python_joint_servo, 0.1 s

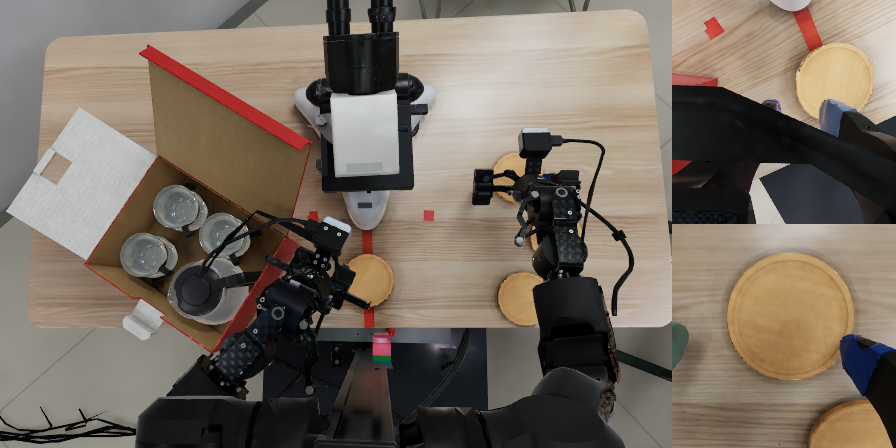R joints 21 28 -17 54 34 1 -38, 350 -256 38, 41 1 -91, -2 -100 -2, 98. L joints 3 -26 37 123 -16 22 75, 189 57 135, 33 -22 -92, -43 -90 7, 26. Camera 143 -4 926, 14 7 -99, 1 -100 -7
right.servo_j([0.374, 0.485, -0.305, 0.941, 0.590, 0.011, -0.660])
right.gripper.move(0.098)
left.servo_j([0.059, -0.456, 0.647, 2.147, -0.272, 0.379, 1.305])
left.gripper.move(0.026)

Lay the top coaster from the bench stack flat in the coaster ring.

right.servo_j([0.294, 0.512, -0.296, 1.077, 0.603, 0.001, -0.690])
right.gripper.move(0.100)
left.servo_j([0.088, -0.521, 0.562, 2.216, -0.346, 0.370, 1.296])
left.gripper.move(0.025)
